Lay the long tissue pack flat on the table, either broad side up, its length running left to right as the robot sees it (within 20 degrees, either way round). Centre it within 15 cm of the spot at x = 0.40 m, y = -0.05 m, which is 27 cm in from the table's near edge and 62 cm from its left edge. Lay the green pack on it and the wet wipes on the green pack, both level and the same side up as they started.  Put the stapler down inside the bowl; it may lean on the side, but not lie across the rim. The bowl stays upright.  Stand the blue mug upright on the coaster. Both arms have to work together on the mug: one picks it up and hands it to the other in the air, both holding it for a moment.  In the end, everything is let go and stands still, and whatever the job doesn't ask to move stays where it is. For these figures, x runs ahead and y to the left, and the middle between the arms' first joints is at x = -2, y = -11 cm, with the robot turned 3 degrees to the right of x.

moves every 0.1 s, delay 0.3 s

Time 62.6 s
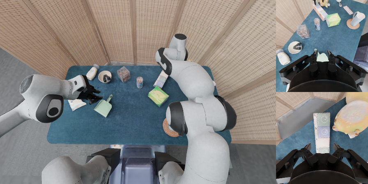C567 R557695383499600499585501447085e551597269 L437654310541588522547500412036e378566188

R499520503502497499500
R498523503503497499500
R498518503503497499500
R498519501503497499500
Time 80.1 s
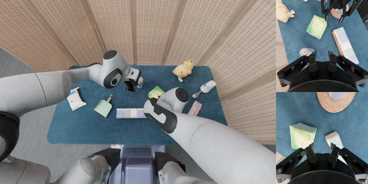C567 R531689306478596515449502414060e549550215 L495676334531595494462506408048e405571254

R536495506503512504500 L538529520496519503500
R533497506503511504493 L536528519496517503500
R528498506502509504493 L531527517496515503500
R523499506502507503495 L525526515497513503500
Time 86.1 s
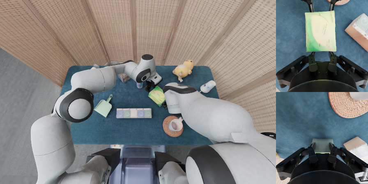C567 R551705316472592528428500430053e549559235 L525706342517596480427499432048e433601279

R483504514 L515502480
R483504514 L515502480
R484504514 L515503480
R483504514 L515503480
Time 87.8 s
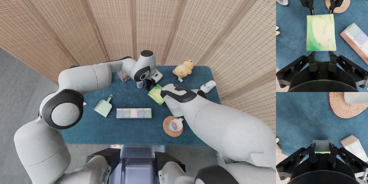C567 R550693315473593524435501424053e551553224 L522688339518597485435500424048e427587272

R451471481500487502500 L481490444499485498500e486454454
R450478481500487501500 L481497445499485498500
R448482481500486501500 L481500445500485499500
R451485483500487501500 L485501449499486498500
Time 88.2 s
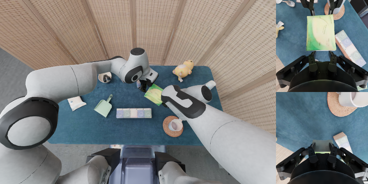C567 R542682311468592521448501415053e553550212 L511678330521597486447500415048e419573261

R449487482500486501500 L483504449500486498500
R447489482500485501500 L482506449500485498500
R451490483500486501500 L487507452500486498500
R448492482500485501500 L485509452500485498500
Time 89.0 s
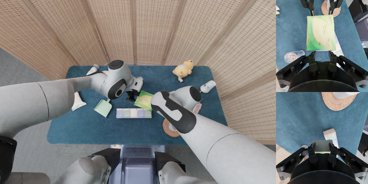C567 R525681302464592512468500405053e552549207 L490677314523597491468499405048e413558238

R448497483500486502500 L489515459501487498500
R446503482500486502500 L488519459501485498500
R447508483500486502500 L490520461500485497500
R450511484500486502500 L494519463501486497500
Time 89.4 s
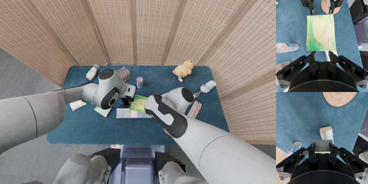C567 R516683298463593508480500402053e550549207 L480680305523597495479499402048e412554228

R456516487500488501500 L501520469501488496500
R463518492500489501500 L508519476502489496500
R467518495500491501500 L513516482502490496500
R469517497499492501500 L515514485502491497500
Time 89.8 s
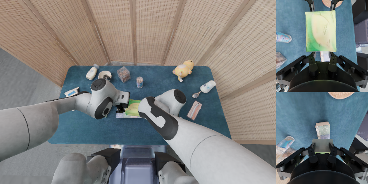C567 R509685294462592504491500400053e548549209 L472686298522597496491498400048e410552223

R470514498499493501500 L516513488502492497500
R471511498499494501500 L518509490502494497500
R472509498500496501500 L519508491502495497500
R473509497500497501500 L519508492502496497500
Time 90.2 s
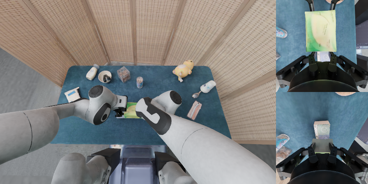C567 R507690293462592502497500400053e546550213 L470691294523597498496498400048e411552223

R473509497 L520509492501496496500
R473510496499497501500 L520510492501497496500
R473508496499497501500 L519507493502498496500
R473505497499497501500 L519504493502498496500
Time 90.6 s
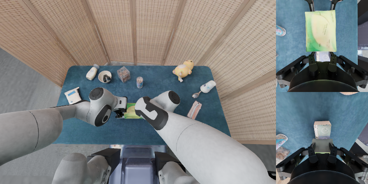C567 R507693294462592501498501400053e545551216 L469693294523597498499499400048e413552225

R473502497 L519501494502498496500
R473501497 L519500494502499496500
R473501496 L519500494502499496500
R473500496 L519500493502499496500
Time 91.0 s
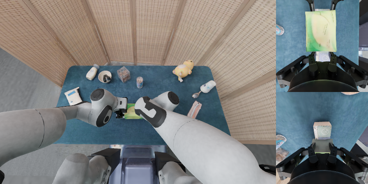C567 R507695294462593501499500400053e544552218 L470695294523597498500498400048e414553226

R473500496 L519499493502499496500
R473500496 L519499493502499496500
R473501496 L520499493502499496500
R479501496 L514499493502499496500
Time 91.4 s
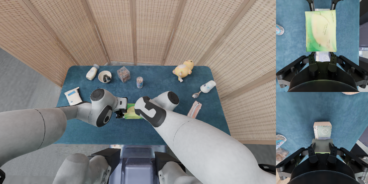C567 R507695294462593501499501400053e544552218 L469695294522597498499499400048e414553227

R483501496 L510499493502499496500
R486501496 L507499493502499496500
R487501496 L507499493502499496500
R490501496 L504500493502499496500
R493501496 L501500492501499496500
R496501496 L499500492501499496500
R499501496 L496501492501499496500
R499501496 L496502491501499497500
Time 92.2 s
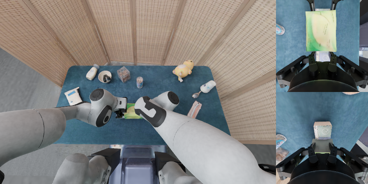C567 R507695294462592501499501400053e544552218 L469695294523597499500499400048e414553226

R500501496 L498503491
R500501497 L499503490
R500500497 L500503489
R500500497 L499504489
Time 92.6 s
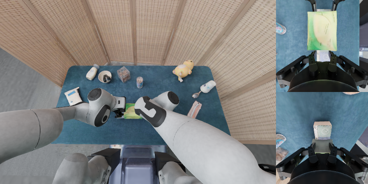C567 R506695293462592501500501400053e544552218 L468694295525597499501499400048e412553226

R500500497 L499504489
R500500497 L499504489
R500500497 L499504490
R500500498 L499504490
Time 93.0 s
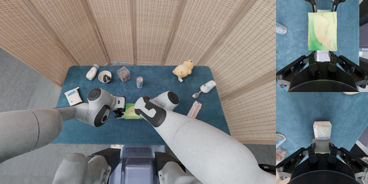C567 R506695293462592500500500400053e544552218 L468694295525597499501499400048e411553226

L499504490
L499504490
L499504490
L499504490
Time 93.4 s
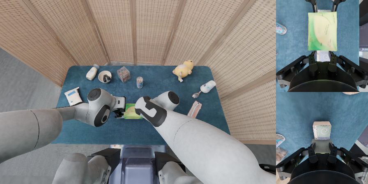C567 R506695293461592500500500400053e544552218 L468694295525597499501499400048e411553226

L499503492
L500503494
L500502496
L500502497
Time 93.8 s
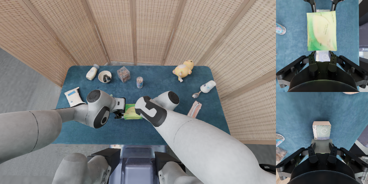C567 R506695293461592499501499400053e544552218 L468695293526597500501500400048e411553225

L500502498
L500501498
L500501498
L500501498
L500501498
L500501498
L500501498
L500501498
L499501498
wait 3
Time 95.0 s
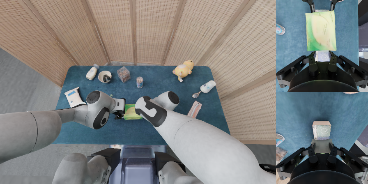C567 R506695293461592499501499400053e544552218 L468695293526597500500500400048e410553225

hold
hold
R505498500 L491494501
R508495500 L482488501
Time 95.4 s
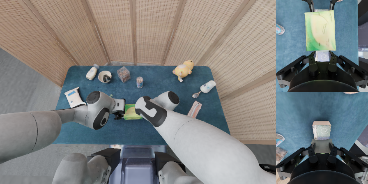C567 R506695293461592499501499400053e544552218 L468695292526597500500500400048e410553225

R511494500 L469485506500498501506
R513493498 L459485509498496501506
R512494496 L462488509497496501500
R511493494499499499500 L462492511496495502500
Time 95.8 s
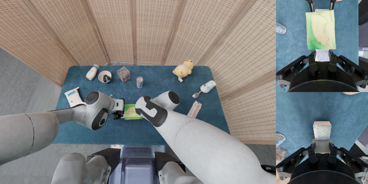C567 R507694294461592500501501400053e545551217 L465693293525597502501502400050e408553222

R510491493498498498500 L461494514496495503500
R509490492498498497500 L461496517497496504500
R508488492498498497500 L457498519497496504506
R508487492498498496500 L453500521496496505506
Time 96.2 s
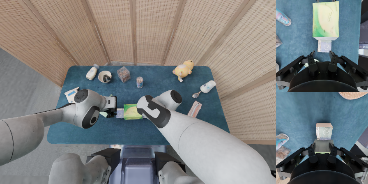C567 R509692295462592502502502400053e546551216 L454691296525597503507502400054e403553217

R508488491498498496500 L452502520496497505500
R507487492498498496500 L450503521496497506500
R506487492498498495500 L450504522496497506500
R505487492497498495500 L454504521496497506500e510500515
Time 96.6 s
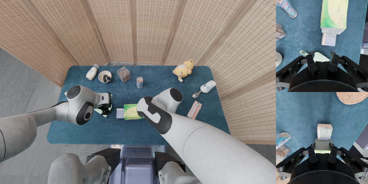C567 R510689295465594501505503400053e547550213 L444690301523597504514501401060e402553216

R503487493497497495500 L454503522496497506506e510500517
R502486494498497495500 L454502523496497506506
R501487495498497495500 L456502522496498505500
R499486497498497494500 L454501523496498506500
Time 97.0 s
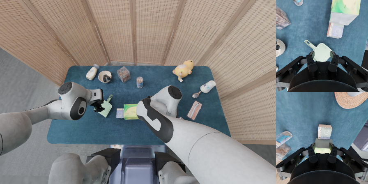C567 R511684295470596501510504401053e548549208 L429691307519598505522500402062e401554218

R498486498498497494500 L453501523496498506500
R497487499498497494500 L454500523497498505500
R497487499498497494500 L454500523497497505507
R497487499498497494500 L455501524496495504507
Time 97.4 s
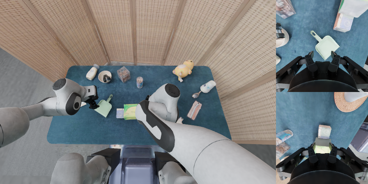C567 R511680295476597500515504401053e549548205 L416693312516599504527500404066e401555222

R498487500498497494500 L459501523496495503500
R498487500498497494500 L459502525496495502500
R498487500498497494500 L458503526496494502500
R498488500498497494500 L459503525496494502500e483515519
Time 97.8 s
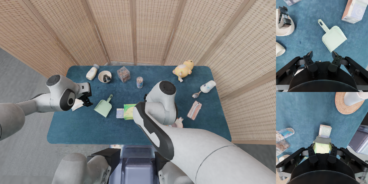C567 R509675296481598500520504402053e550548203 L403693317510599504532501405073e398557225

R498488500498497493505 L458504526496494502506e484516520
R498487501499497493505 L456504527496494503506
R499488501499497493500 L458503526496495503500
R499488500498497494500 L456503527496495503500
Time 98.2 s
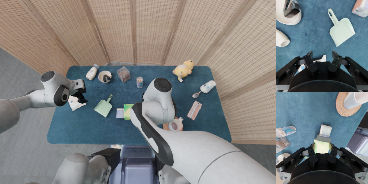C567 R507672296485599500524504403054e550548201 L392694322508600504537501407074e393560228

R499489500498498494500 L455504527497494503500
R500490500498498494500 L456504527497494503500
R500491501498499494500 L460504525497495502505
R501493500498499495500 L465503523496495502505
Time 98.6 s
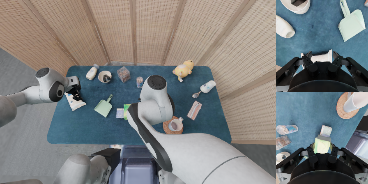C567 R506667297491600501529503404058e549548200 L379695328505600503543501410079e389564232

R502495500498500495500 L470502521496496502500
R502497499498500496500 L474501519496497502500
R503498499498500496500 L479500516497498502500
R503498499498500497500 L482499514497498502500
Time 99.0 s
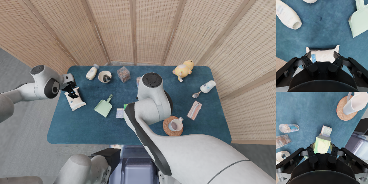C567 R505664298495600501532503405058e549548199 L369697333503600503548501412084e384569235

R503497499498500497500 L483499512497499502500
R503497499498500496500 L484499511497499502500
R502497499498500496500 L484498510497499503500e503506513
R502497499498501496500 L484498510497499503500e504505513
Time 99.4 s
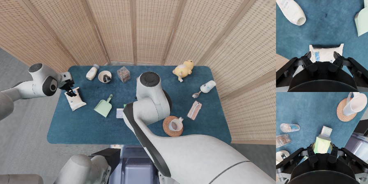C567 R504664298496600501533503406058e549548199 L365698336503600503550501413084e382571237

R502497499498501497500 L486498510497499502500
R503499499498501497500 L489497509497499502500
R504500499498501497500 L492496508497499501500
R504501498498501498500 L493496507497500501500
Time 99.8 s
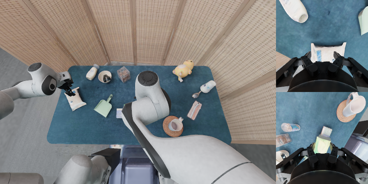C567 R504662298498600501535502406058e549548199 L362698337501600502551501414084e382572238

R504501498498502498500 L494496506
R504501498498502498500 L494496506
R504501498498502498500 L494496505
R504501498498501498500 L494496505
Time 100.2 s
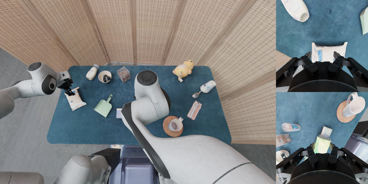C567 R504662298498600502535502406058e549548199 L361698337501600502551501414084e382573238

R504501498498501498500 L494496505
R503501499 L494496506
R502501499 L494496505
R502501499 L495496506
R502501499 L496497505
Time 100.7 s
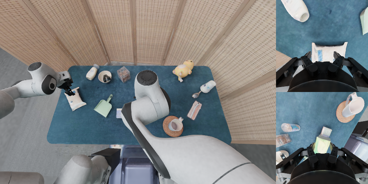C567 R504662298499600501535501406058e549548199 L361698337501600502551501414084e382573239

R502501499 L496498504
L497498503
L497498503
L498497504
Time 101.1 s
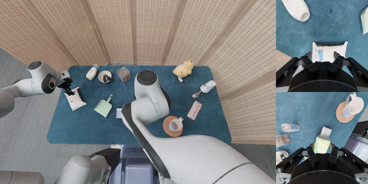C567 R504662298499600500534501406058e549548199 L361698338500600501551501414084e382573239

L498497503
L498498503
L498498502
L499498502
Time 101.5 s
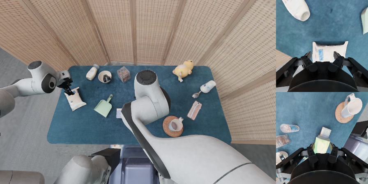C567 R505662297500600500534500406058e549548199 L360698338500600501551501414084e382573239

L499498502
L499498502
L499498502
L499498502
L500498502
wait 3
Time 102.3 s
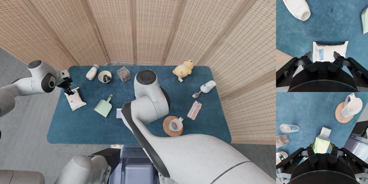C567 R505662298500600500534500406058e549548200 L360698339500600500551500414084e383573240

hold
hold
hold
hold
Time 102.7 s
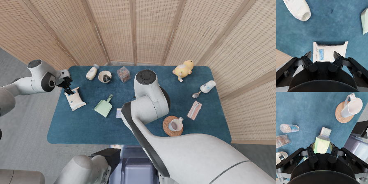C567 R505662298500600500534500406058e549548200 L360697339500600500551500414084e383573240

hold
L508503501
L516507503
L528511505
L537515507
L539521506
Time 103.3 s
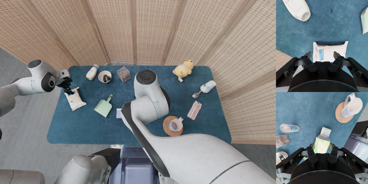C567 R505662298500600500534500406058e549548200 L361698339500600500550499414084e383574241

L537527505501499502500
L523534502502499502500
L511539500503499502500
L501537498503498502500
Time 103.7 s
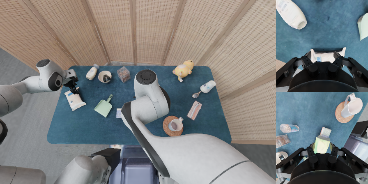C567 R505662298500600500534500406058e549548200 L370702341502600498549497413084e384575244

L496532498504498502500
L492520498504498502500
L490509498504498502500
L488500497504498502500
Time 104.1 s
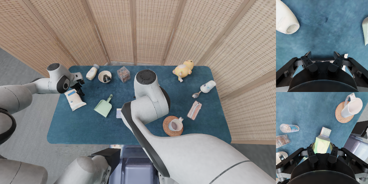C567 R505662298500600500534500406058e549548200 L375713340502600497548496412084e383579248

L486496497504498502500
L480496496504491502500e501494494
L475496495503484502500e501494495
L472496493503477502500
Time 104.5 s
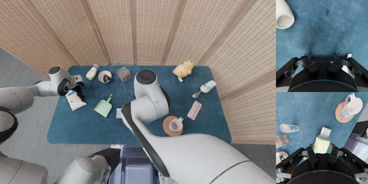C567 R505662298500600500534500406058e549548200 L372716339502600497549496413084e382581249

L472495492503474502500
L474496491503473502500
L475496489502472502500
L476496487502472502500
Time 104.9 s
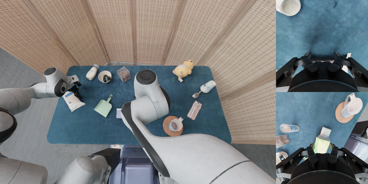C567 R505662298500600500534500406058e549548200 L364716337501600498563497422084e381581248

L477496485502472502500
L478497483502471501500
L480497481502471501500
L482497478502471501500
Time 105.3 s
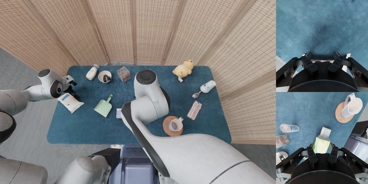C567 R505662298500600500534500406058e549548200 L358716334501600498578498438084e381580247

L483498476502471502500
L486498472502471502500
L488498470502471502500
L490498467502471501500
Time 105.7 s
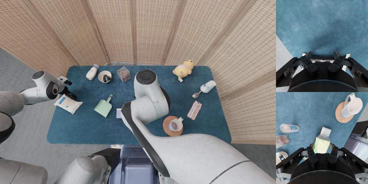C567 R505662298500600500534500406058e549548200 L350715330501600498593498464084e381579245

L492498466502471501500
L494498464502471501500e512482489
L496498463502471501500e513481489
L498499462501471501500
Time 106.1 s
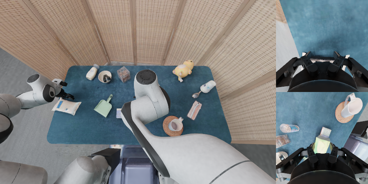C567 R505662298500600500534500406058e549548200 L345715324501600498599499489084e382577244

L501499462501471502500
L509498461501479502500
L516498459501486501500
L523498455501492501500
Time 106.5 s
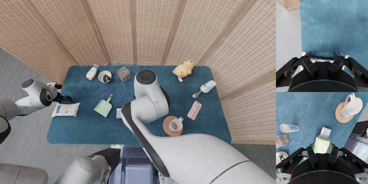C567 R505662298500600500534500406058e549548200 L342715316501600499599499515084e383574242

L526498451501494501500
L527499450501495501500
L525499452501495501500
L522499458501496500500
